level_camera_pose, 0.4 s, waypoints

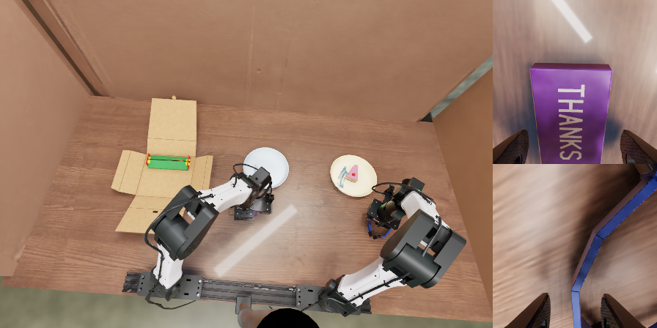R 486 903 221, 2 100 1, 84 -1 -54, 34. L 12 914 257, 1 100 0, -3 0 -100, 59. Camera 932, 2 90 44, 100 -2 0
R621726305502600501584499446034 L503729314501600500497500400059

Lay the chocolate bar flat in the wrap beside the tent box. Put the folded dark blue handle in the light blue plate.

R621730304501600499584499446030 L502730315501600500497500400056
